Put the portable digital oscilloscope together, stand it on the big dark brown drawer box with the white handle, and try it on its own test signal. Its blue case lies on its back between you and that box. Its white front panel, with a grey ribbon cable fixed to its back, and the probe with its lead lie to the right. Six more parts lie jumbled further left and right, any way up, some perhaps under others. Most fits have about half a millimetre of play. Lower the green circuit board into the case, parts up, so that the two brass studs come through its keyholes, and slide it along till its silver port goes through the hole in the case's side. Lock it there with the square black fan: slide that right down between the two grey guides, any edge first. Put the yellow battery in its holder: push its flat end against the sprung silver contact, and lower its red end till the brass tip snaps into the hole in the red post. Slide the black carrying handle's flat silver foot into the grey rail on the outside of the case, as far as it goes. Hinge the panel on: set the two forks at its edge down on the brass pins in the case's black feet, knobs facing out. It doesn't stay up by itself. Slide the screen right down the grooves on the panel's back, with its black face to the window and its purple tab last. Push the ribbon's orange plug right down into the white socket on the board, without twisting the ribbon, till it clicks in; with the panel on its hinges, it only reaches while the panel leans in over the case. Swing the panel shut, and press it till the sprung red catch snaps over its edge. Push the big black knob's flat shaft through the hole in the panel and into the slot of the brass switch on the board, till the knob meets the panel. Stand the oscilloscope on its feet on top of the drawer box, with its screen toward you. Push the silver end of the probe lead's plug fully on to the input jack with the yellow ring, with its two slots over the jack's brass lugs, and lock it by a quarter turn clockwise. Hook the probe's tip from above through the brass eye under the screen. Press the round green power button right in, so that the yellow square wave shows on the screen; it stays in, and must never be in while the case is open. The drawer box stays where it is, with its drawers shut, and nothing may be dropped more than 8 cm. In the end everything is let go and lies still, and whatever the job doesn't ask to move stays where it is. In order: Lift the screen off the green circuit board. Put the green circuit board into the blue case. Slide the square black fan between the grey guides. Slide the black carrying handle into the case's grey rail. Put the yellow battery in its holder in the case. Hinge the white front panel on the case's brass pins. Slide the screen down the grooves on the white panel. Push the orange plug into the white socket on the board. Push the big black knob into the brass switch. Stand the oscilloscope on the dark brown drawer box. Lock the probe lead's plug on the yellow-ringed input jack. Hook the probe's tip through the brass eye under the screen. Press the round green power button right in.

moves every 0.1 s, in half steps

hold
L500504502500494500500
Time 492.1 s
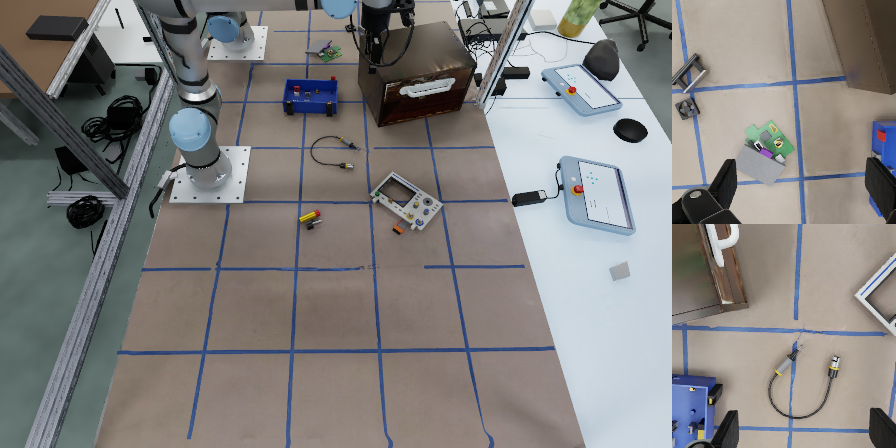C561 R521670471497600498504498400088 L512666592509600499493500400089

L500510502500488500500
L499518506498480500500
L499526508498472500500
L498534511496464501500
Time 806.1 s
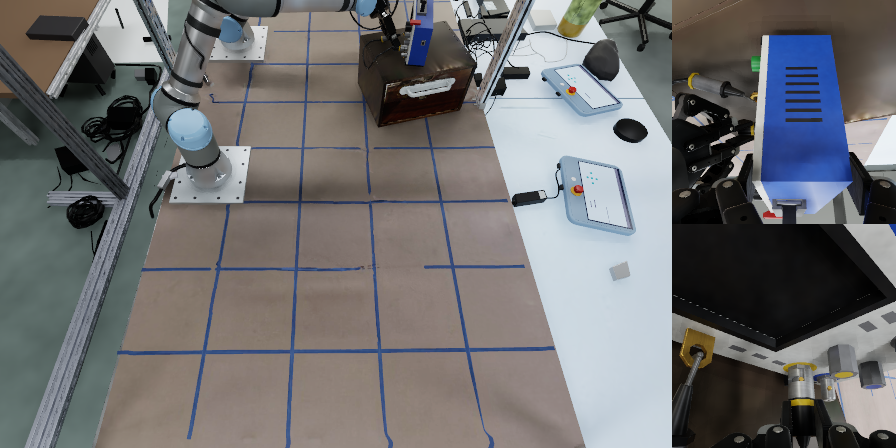C561 R550691526548558434490429430019 L571669557490571430599500485064

R500500498530504497490
R498500498542504495490
R498500498552502494490
R498500498556502493490
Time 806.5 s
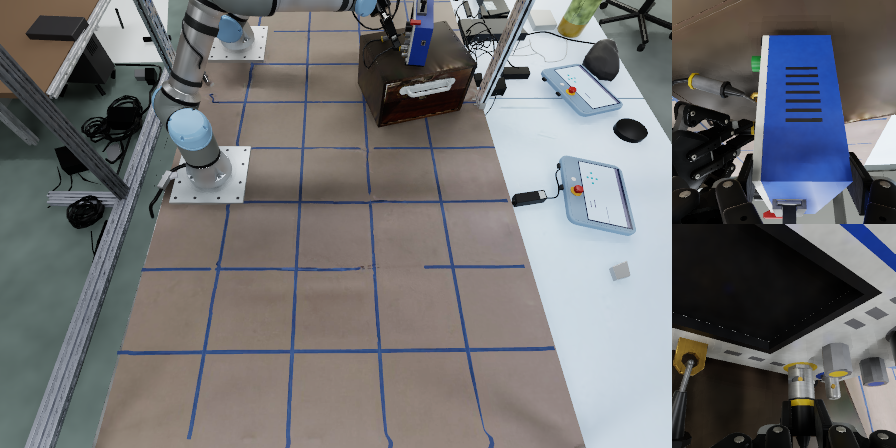C561 R550691526549566443487441420019 L571669557490571430599500485064

R498500498557500491490
R498500498557500491490
R498500498557500491490
R498500498557500491490
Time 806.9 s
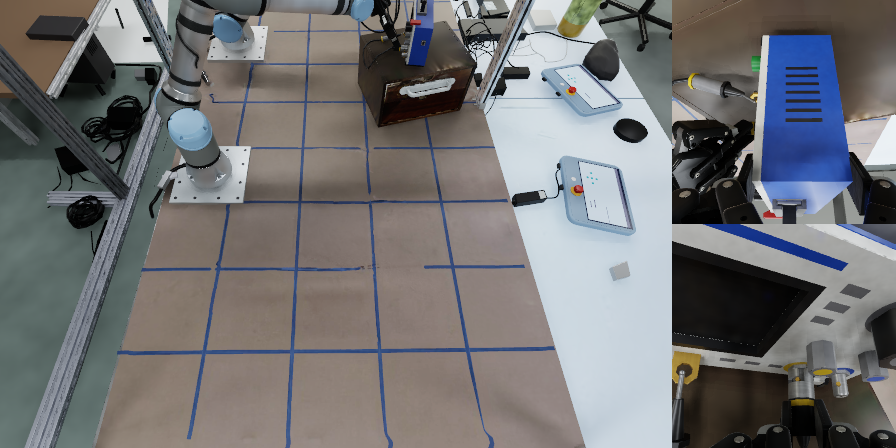C561 R550691526551576460485462408019 L571669557490571430599500485064

R498500498557500491490
R498500498559500491490
R498500498559500491490
R498500498559500491490
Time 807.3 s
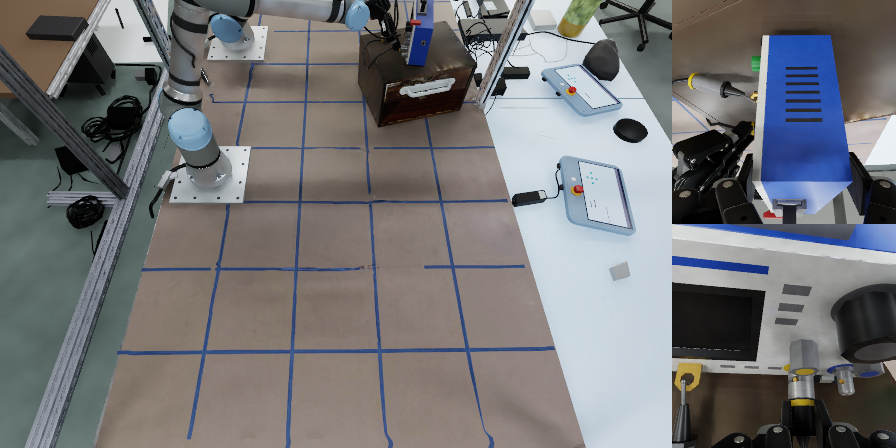C561 R550691526555581480484486402019 L571669557490571430599500485064

R498500498559500491490
R498500500559500491490
R498500500559500491490
R498500500559500491490
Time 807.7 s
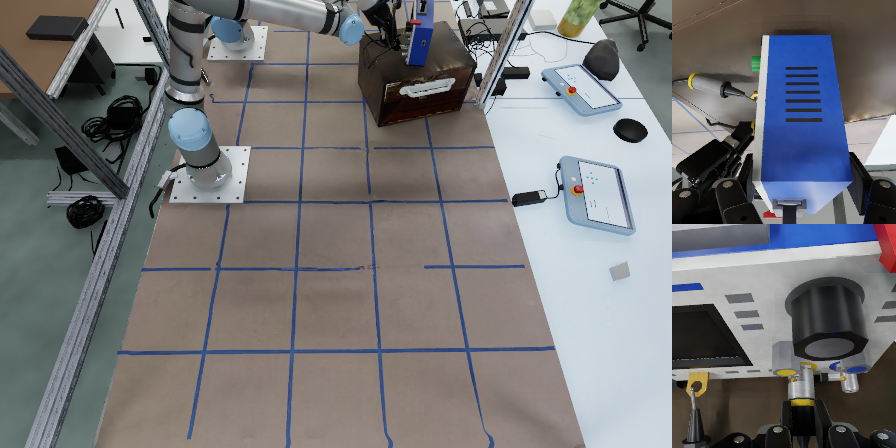C561 R550691526558582500484511402019 L571669557490571430599500485064

R498500500559500491490
R498500500559500491490
R498500498559500491490
R498500498559500491490
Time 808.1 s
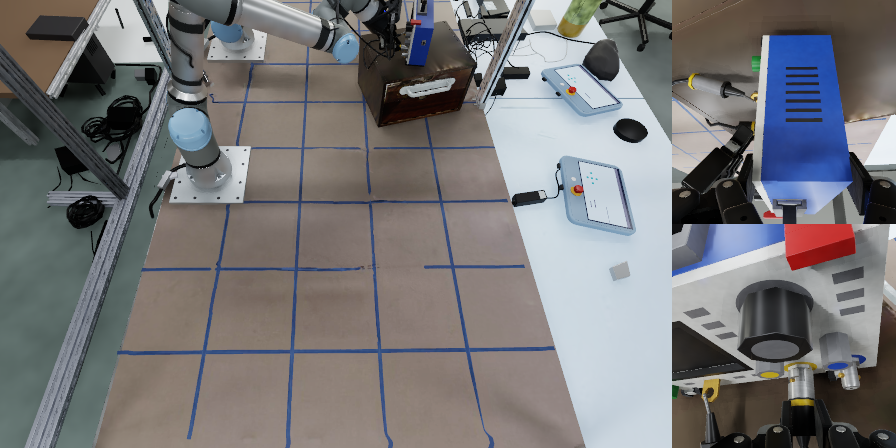C561 R551691526561577520485536408019 L571669557490571430599500486064

R498500498559500491490
R498500498557500491490
R496500499557500491490
R496500499551500492490
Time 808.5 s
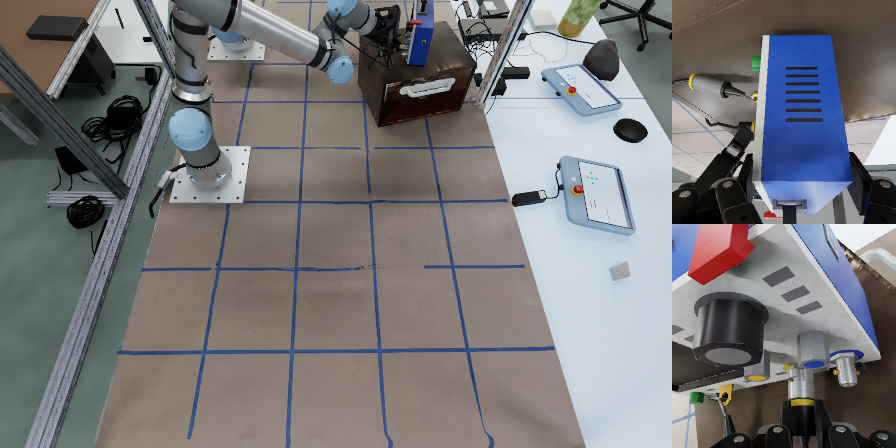C561 R551691526564567537487558419019 L571669557490571430599500486064

R496500501545500493490
R498500500538500494490
R498500500530500495490
R498500500520500497490
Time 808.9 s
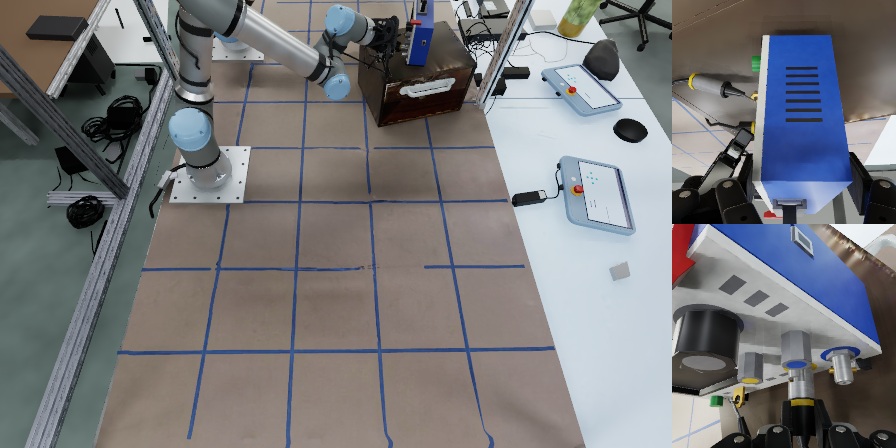C561 R551691526566558548489570430019 L571669557490571430599500486064

R498500500512500498490
R498500500506500499490
hold
hold
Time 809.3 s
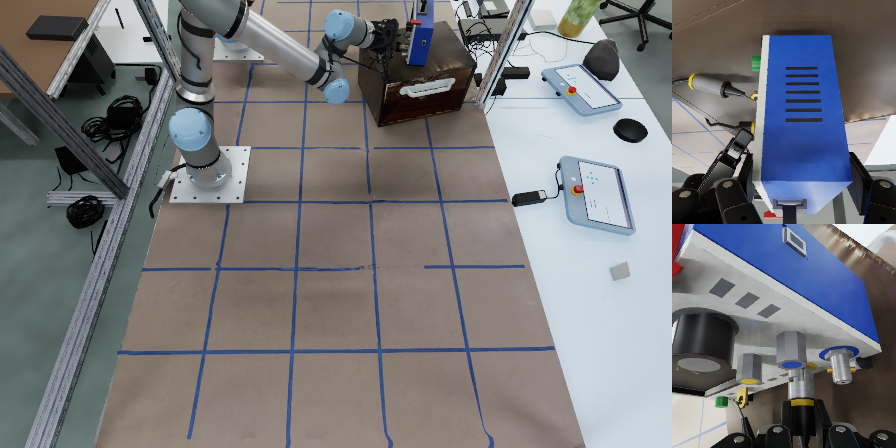C561 R551691526566556550489573433019 L571669557490571430599500486064

hold
hold
R498500500500500500514
R498500500500500500511
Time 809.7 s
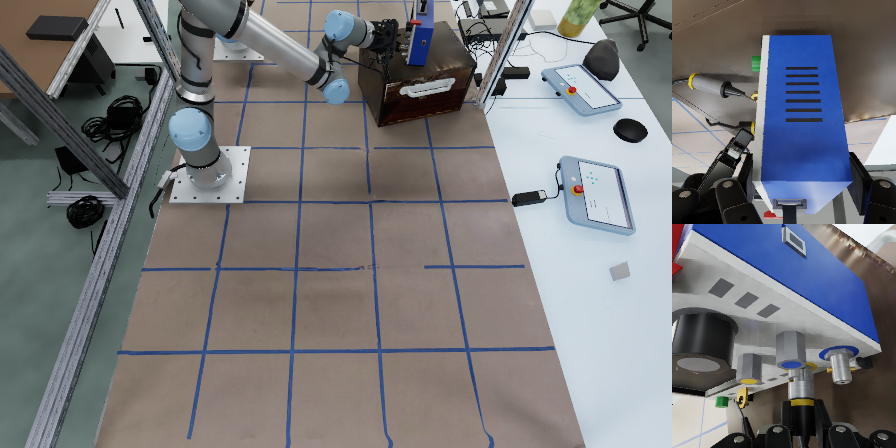C561 R550691526566556550489573433019 L571669557490571430599500486064

R498500500500500500511
R498500500500500500511
R489486492500500500507
R481472485
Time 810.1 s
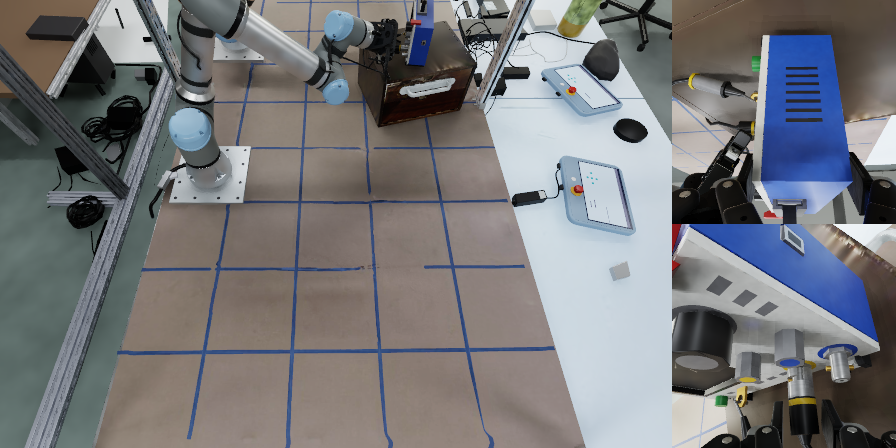C561 R550691526566556550489573433030 L571669557490571430599500486064

R472446476495508497500
R467426471489516496500
R474418474483526493470
R481418483476536492470
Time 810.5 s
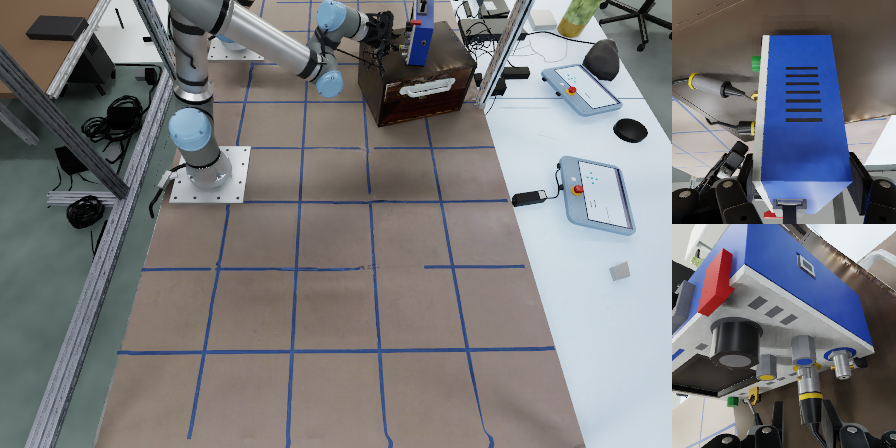C561 R547684523570556544486571431030 L571669557490571430599500486064

R488438488481530493470
R495456493485522494490
R497472496491512495483
R500484498495506497500
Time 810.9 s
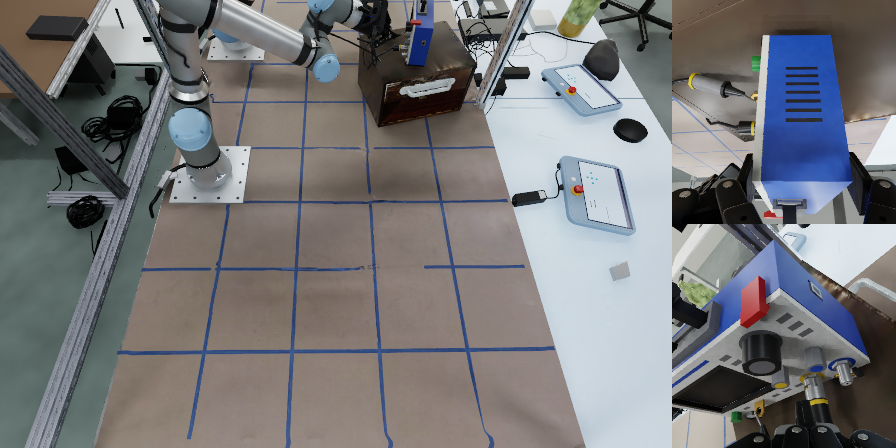C561 R546678522575557533481566428000 L571669557490571430599500486064

R500490500
R500494500
R500496500
hold
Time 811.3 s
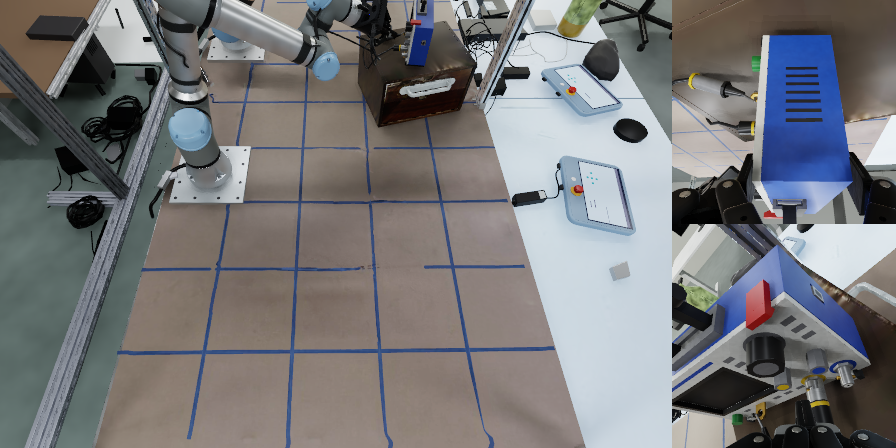C561 R545677521576557531480566427000 L571669557490571430599500486064

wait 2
R502500502496500499500
R507500503485500496500
R511500504467502493500
R513498506448502490500
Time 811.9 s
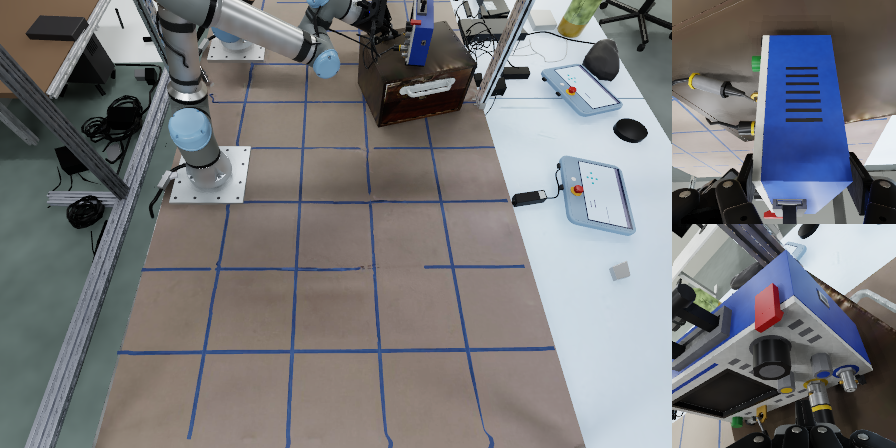C561 R546676522577557528482562424000 L571669557490571430599500486064

R511496506431502489500
R507486509421502486500
R502480510419502487500
R498476511425502490500
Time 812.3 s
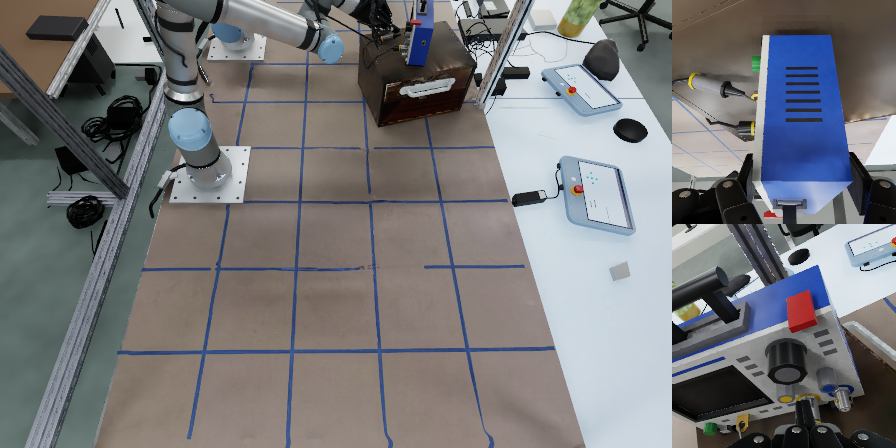C561 R547674523581558510484538409000 L571669557490571430599500486064

R495478509440502491500
R495486507459502496500
R496494503475502498500
R498500502488500500500
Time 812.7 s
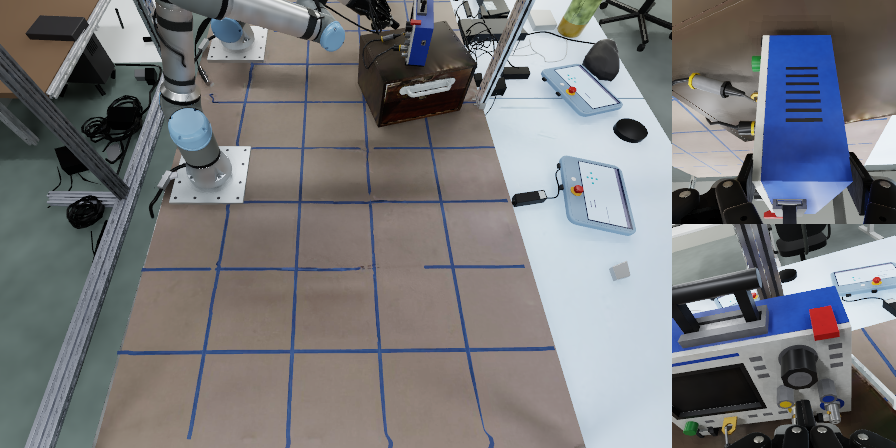C561 R547672524582557498484519403000 L571669557490571430599500486064

R498504500494500501500
R500504500
R500506500
R500504500
